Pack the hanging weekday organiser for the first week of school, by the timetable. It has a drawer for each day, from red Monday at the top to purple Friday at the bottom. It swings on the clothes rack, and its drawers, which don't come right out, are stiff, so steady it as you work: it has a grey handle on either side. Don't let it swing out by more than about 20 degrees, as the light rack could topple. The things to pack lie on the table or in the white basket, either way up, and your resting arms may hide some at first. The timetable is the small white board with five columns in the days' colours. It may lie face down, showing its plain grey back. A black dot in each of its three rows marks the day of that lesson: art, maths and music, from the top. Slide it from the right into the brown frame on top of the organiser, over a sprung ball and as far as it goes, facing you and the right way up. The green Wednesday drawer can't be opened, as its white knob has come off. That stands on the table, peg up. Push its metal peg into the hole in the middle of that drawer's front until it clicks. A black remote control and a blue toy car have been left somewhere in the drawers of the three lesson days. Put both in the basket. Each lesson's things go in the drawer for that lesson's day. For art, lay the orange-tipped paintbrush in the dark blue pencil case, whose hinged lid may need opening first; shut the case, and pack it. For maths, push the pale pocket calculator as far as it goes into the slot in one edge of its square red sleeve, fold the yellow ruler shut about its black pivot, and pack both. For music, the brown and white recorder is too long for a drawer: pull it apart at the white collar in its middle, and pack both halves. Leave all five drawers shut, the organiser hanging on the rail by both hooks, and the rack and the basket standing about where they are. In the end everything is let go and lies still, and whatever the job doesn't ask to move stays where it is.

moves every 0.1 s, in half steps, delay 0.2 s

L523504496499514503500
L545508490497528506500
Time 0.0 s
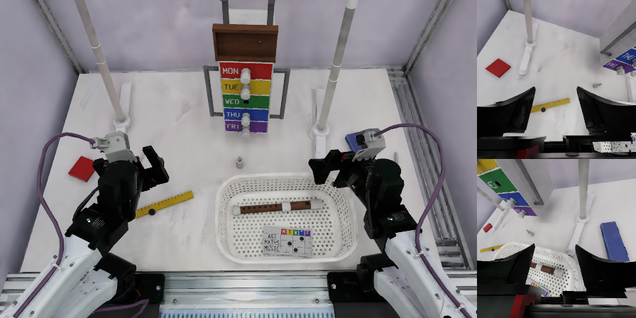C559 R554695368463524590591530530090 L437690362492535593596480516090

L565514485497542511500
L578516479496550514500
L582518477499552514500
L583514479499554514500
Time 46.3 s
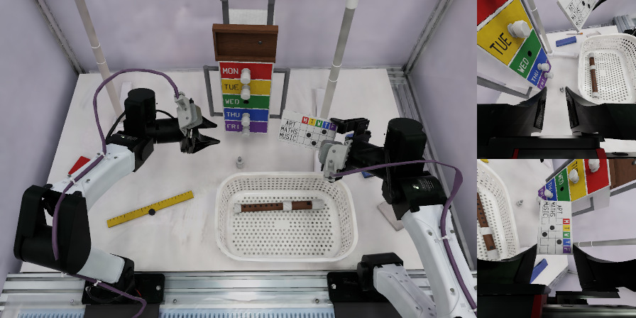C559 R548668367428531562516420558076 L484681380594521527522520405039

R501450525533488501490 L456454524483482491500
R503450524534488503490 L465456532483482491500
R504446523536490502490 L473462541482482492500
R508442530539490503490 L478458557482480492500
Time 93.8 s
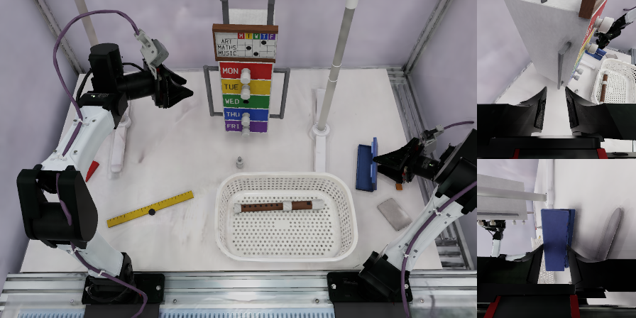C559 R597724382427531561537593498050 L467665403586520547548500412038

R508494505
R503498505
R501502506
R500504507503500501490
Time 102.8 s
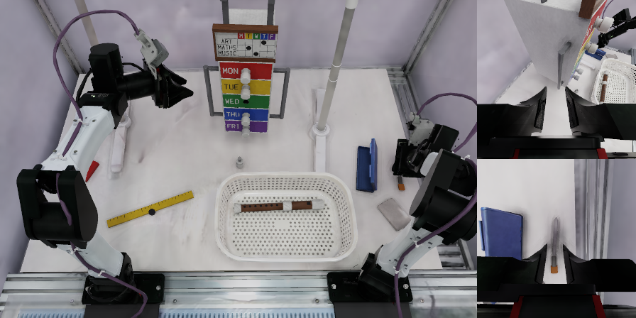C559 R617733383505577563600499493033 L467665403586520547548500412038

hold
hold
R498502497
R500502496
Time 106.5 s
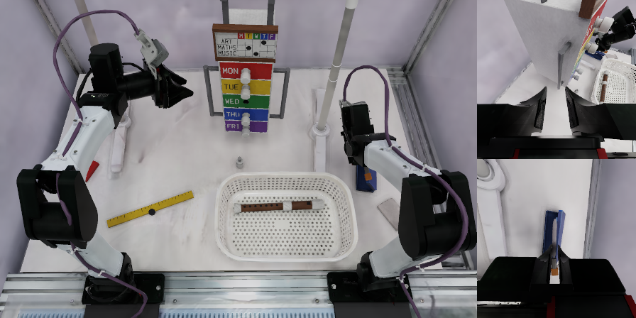C559 R587717383537575555591458497009 L467665403586520547548500412038

R492482533521516485491
R490480534522514487491
R501480534523514491492
R512476532525514492492
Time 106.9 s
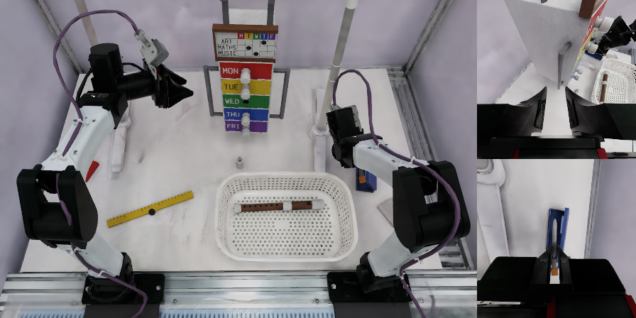C559 R584721382543573552587451496009 L467665403586520547548500412038

R515476533526514494492
R517482529524514493491
R519490524519512493492
R520498518518512494491
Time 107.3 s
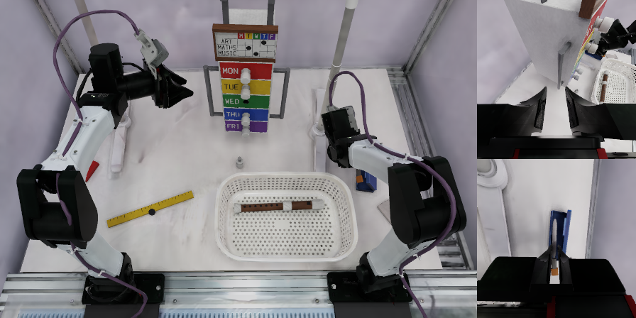C559 R583721384545571554586450494009 L467665403586520547548500412038

R518494515518512494491
R518488515518512494491
R517482518518512494492
R517480518518510494492
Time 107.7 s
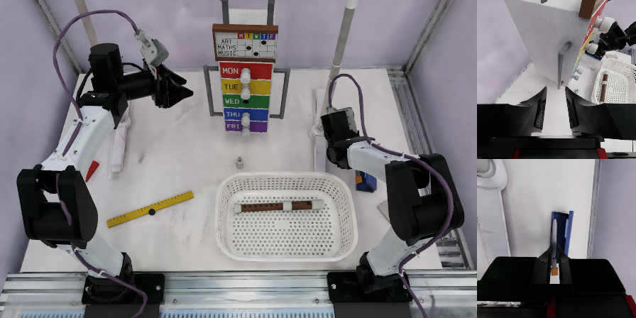C559 R583724384545571554586450493009 L467665403586520547548500412038

R516480516515512494491
R518480515515512494491
R515482514513510495491
R512486512511508496491
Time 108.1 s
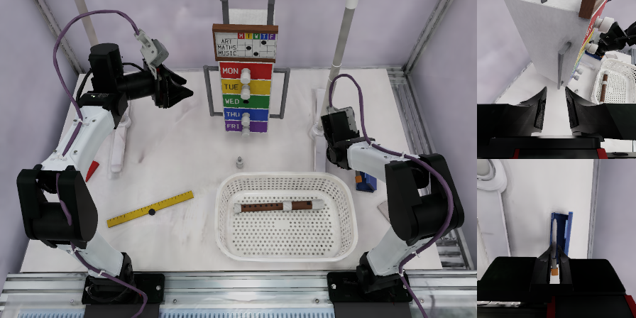C559 R584723384546570555586449492009 L467665403586520547548500412038

R505490509508504498491
R502494503
hold
hold
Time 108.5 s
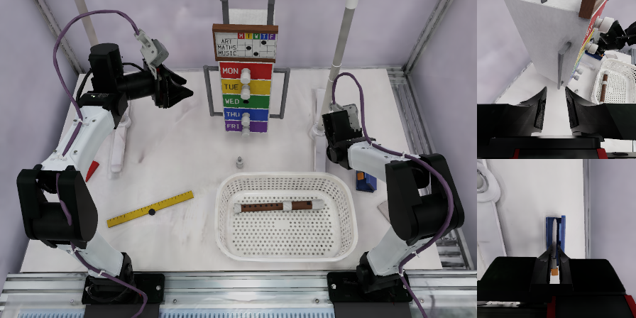C559 R585721386550565557584448486009 L467665403586520547548500412038

R498502497
R498502497
R498502497
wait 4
R497504499500498496492
R496510500498498489491
R497514499498498485492
R500520500496498481491
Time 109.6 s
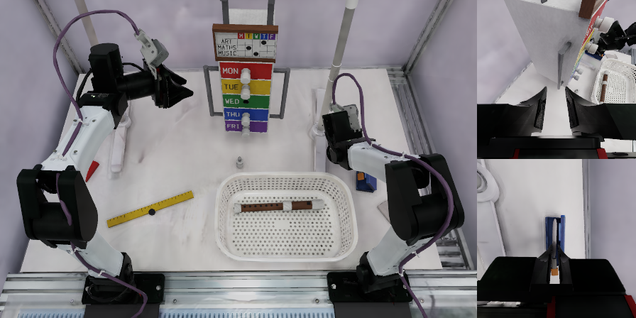C559 R586722386551565557584448485009 L467665403586520547548500412038

R510528497494498482491
R520530495494498482491
R523522496495500484492
R521518499497498488492
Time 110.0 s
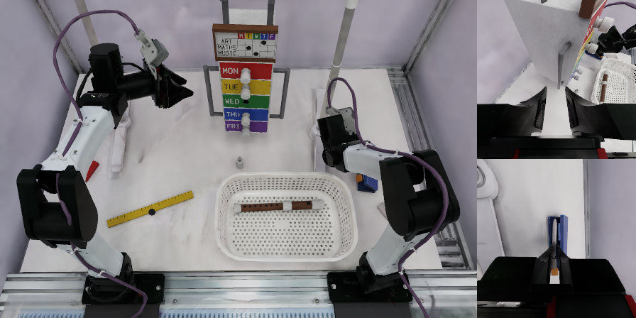C559 R585724386553563557582444486009 L467665403586520547548500412038

R519514505498498489491
R521516504499500491492
R518514503498500492491
R515514503499500494491
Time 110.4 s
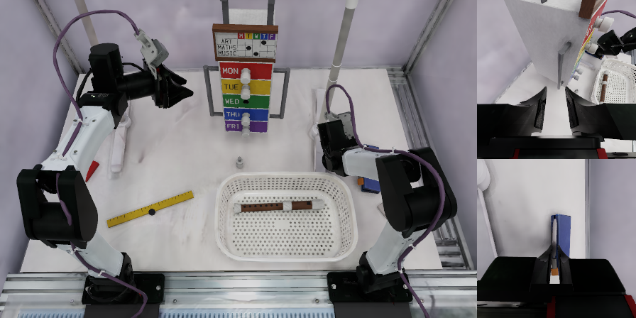C559 R587727385555562557580441487009 L467665403586520547548500412038

R514514501497498495491
R518518499
R517518497495498496491
R512518497495498496492
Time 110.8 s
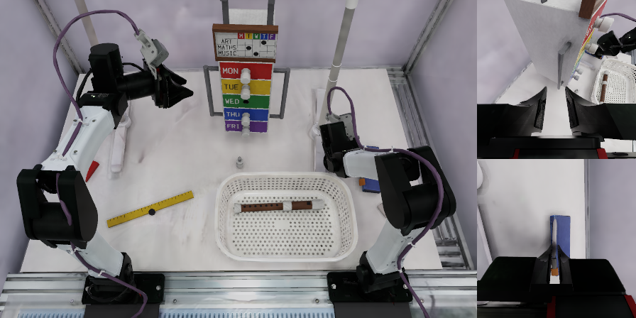C559 R588728385555561557579441486009 L467665403586520547548500412038

R508516498494498497492
R503514498494498497491
R503514498494498497491
R503514498494498497491
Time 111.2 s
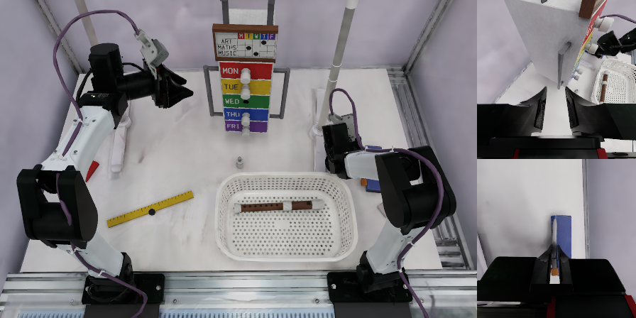C559 R590729385556560557579440485009 L467665403586520547548500412038

R505512497494498497492
R502510496495498499492
R501508495
R501508495
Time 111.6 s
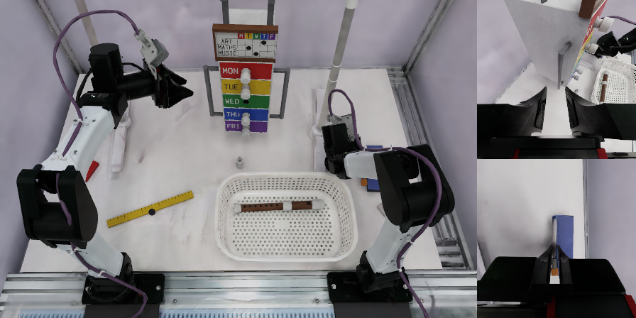C559 R590730386556559557578439486009 L467665403586520547548500412038

R500508496
R500508496
R499508494
R499508494
R499508494
R499508494
R500508496
R481502495495500512491
R464498498496500521491
R459494506500502532491
R457490514506502541491
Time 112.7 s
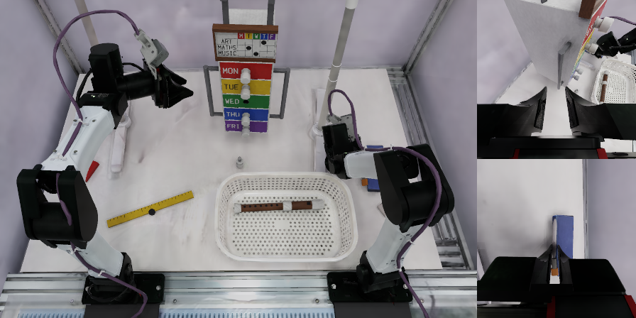C559 R590730386557560557578439487009 L467665403586520547548500412038

R463476529515504542491
R467466538520504546492
R463466540521502548492
R458466543522500550492
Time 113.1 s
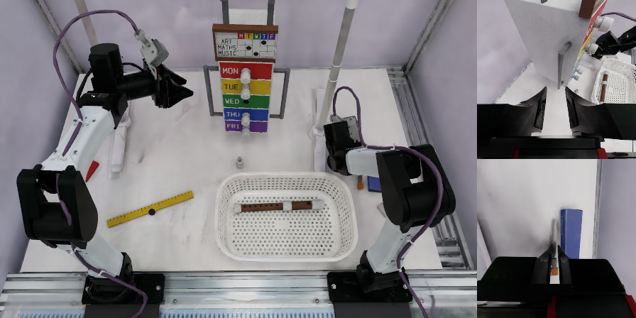C559 R588733384550569553585449486009 L467665403586520547548500412038

R456464544524498549492
R455462545524498549492
R456460547524498549492
R457460549525498546492
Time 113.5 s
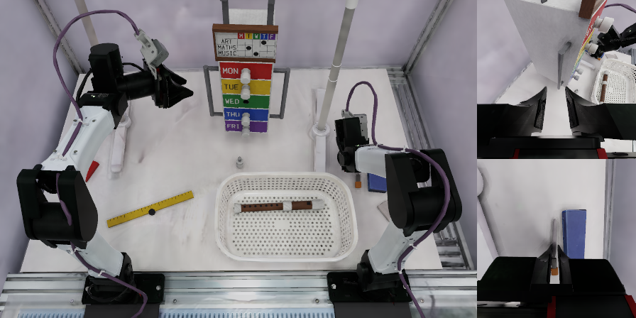C559 R588733385541574553591463481009 L467665403586520547548500412038

R458458548524498544492
R462458546524498541492
R463466543523496535492
R466472541522496526492
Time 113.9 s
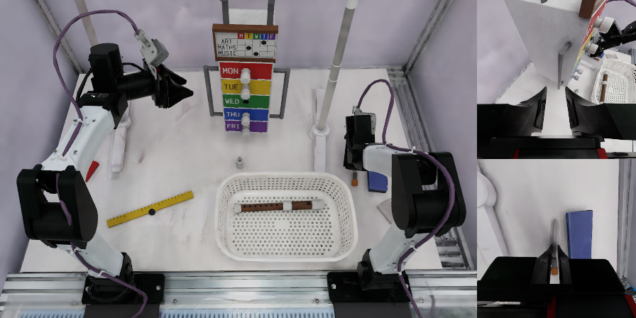C559 R586733386527579555596483476009 L467665403586520547548500412038

R468478540520494518492
R473482537519496512492
R481488534518498508492
R487494529516498504491
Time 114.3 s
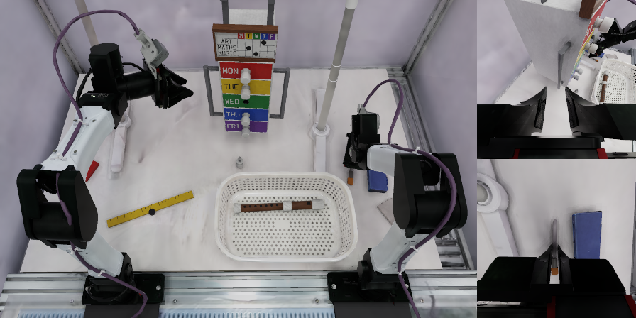C559 R583733388518580557597496476009 L467665403586520547548500412038

R489498525514498504491
R490498522513498502491
R492498518510500501491
R493498516509500499491
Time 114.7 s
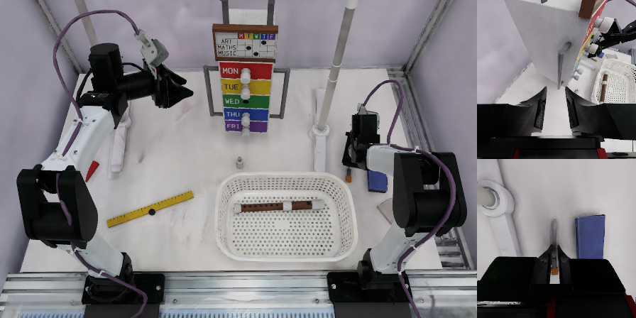C559 R582733390516579559597498477009 L467665403586520547548500412038

R492498514507500500491
R492498514507500500492
R491498512507500500492
R491498512507500500492
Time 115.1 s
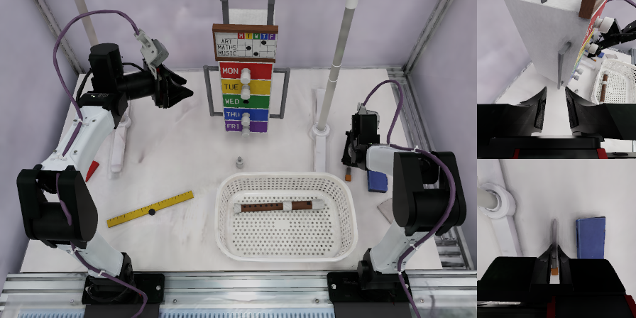C559 R582733391516578561597499477009 L467665403586520547548500412038

R493498511507500500491
R493498511507500500491
R493498511507500500491
R492498510507500500491
R492498510507500500491
R492498510507500500491
R492498510505500501491
R492498510
R492498510
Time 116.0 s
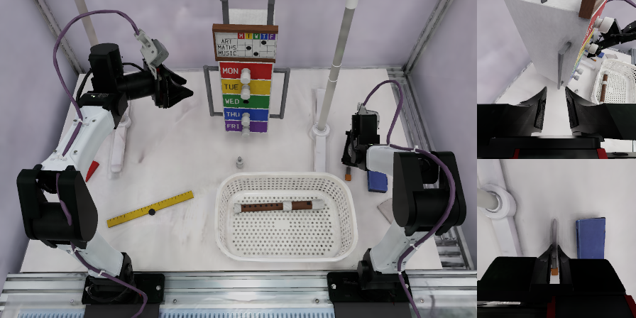C559 R582733391516578561597499477009 L467665403586520547548500412038

R492498510505500501514
R492498510505500501513
R492498510505500501512
R496500505
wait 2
